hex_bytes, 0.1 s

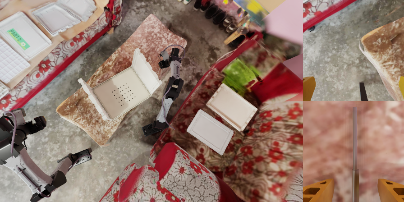R 316 1166 556, -20 92 34, 86 0 51, 48. L -474 874 31, -18 89 43, 93 1 36, 94. Camera 1180, 18 97 18, 98 -18 0

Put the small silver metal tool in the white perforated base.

8028057FE80A80D7FF91C800800800800800800000
